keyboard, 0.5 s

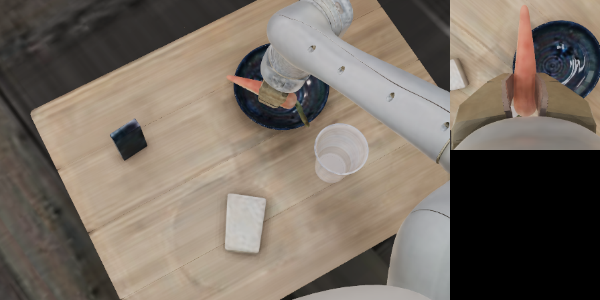R 88 1083 474, -14 99 3, 38 2 93, 26. Camera 1238, 0 95 31, 100 0 0

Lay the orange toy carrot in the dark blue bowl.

> d50 f51 w97 k1 e28 j10 x10
